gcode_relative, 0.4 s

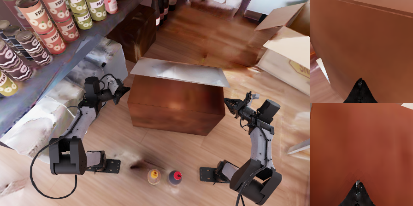R 323 -297 246, 70 67 -24, 0 -34 -94, 0. L 351 195 236, 56 -78 -28, -82 -57 -3, 0. Camera -120 29 975, 48 3 -88, 8 -100 1

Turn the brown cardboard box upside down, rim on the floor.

T1 G91 G1 X-36.7 Y6.7 Z-43.5 A-19.1 B-13.6 C8.8 S0.0
T2 G91 G1 X-34.1 Y5.5 Z-50.4 A-1.9 B1.6 C4.7 S0.0
